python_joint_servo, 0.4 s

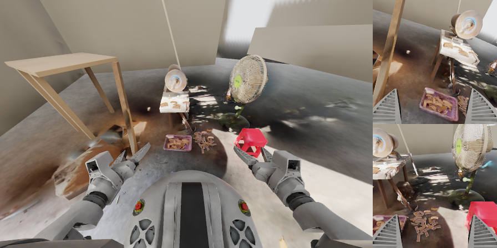R joints -126 6 12 -166 8 -22 7, 341 -275 554, 93 -2 -38, -3 -100 -1, 119. L joints 122 -18 -13 -165 -19 29 -14, 344 267 544, 93 -1 -37, 12 -94 32, 119. Base. Camera 46 25 978, 74 0 -67, 0 -100 0
right.servo_j([-2.192, 0.097, 0.201, -2.894, 0.138, -0.389, 0.127])
right.gripper.move(0.119)
left.servo_j([2.122, -0.322, -0.219, -2.879, -0.334, 0.510, -0.244])
left.gripper.move(0.119)
base.move(0.000, 0.000, 0.000)

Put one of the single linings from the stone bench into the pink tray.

base.move(0.019, 0.001, -0.030)
